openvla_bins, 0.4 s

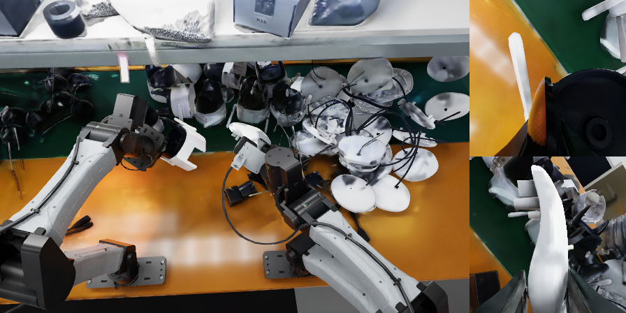R 61 -25 756, -27 -58 77, 55 -75 -37, 30. L -206 -15 787, 17 8 98, 52 -85 -2, 18. Camera 829, 1 -51 -86

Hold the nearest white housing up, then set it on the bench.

93 136 137 136 139 103 0 104 135 131 115 140 104 0
